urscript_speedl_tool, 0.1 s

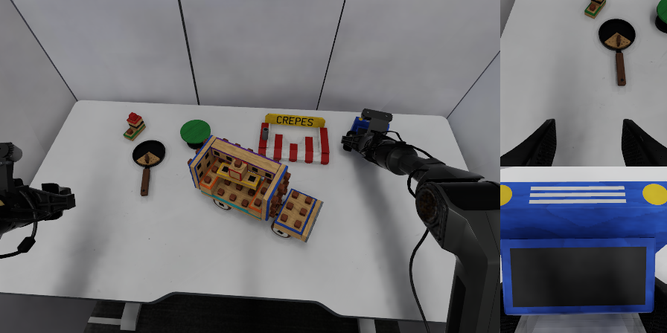R 331 674 540, 21 71 67, 95 0 -30, 74. L -338 444 242, -7 77 63, 100 1 10, 46. Camera 695, 0 83 56, 100 0 0

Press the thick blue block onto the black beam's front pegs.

speedl(in_tool([0.029, -0.006, -0.068, -0.02, -0.09, 0.23]), a=5) # right
rq_move(170) # right
speedl(in_tool([0.000, 0.000, 0.000, 0.00, 0.00, 0.00]), a=5) # left
rq_move(133) # left
